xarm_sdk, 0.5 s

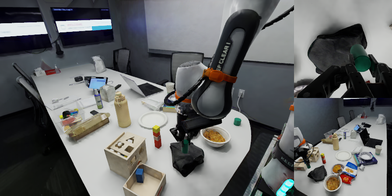R 322 99 161, 2 0 -100, 40 91 1, 29. Camera 42 499 615, 71 -56 -43, -65 -76 -10
arm.set_servo_cartesian([322.2, 98.5, 161.0, 179.5, 0.9, 156.2])
arm.set_gripper_position(280)

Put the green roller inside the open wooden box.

arm.set_servo_cartesian([348.8, 175.0, 159.0, 180.3, 0.4, 154.3])
arm.set_gripper_position(0)
